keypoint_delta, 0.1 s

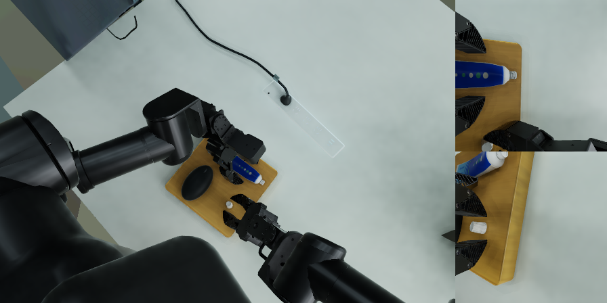R 13 907 91, -40 84 37, -52 13 -85, 31. L 49 908 191, 40 87 -30, -61 0 -80, 57. Camera 957, 0 97 26, 100 0 0

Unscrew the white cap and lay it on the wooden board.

R499500501503499503498501495 L501500499497500495503500502
